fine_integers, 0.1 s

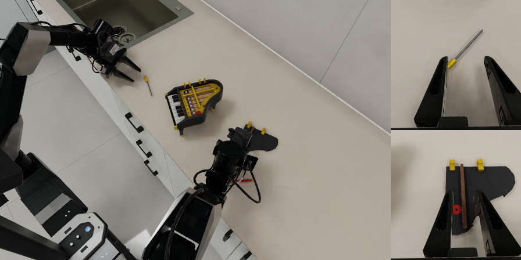R 479 -248 58, 92 16 -36, 16 -99 0, 21. L 467 206 45, 24 -89 -38, -97 -18 -18, 42. Camera 96 -385 750, 40 33 -85, 63 -77 -1
47855,-24827,5768,-25026,-2029,-17214,2130,46724,20568,4498,16183,-15100,12556,4234

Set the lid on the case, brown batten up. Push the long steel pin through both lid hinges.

47839,-24849,5768,-25030,-2003,-17213,2122,47716,20959,4203,16541,-14483,12015,4270
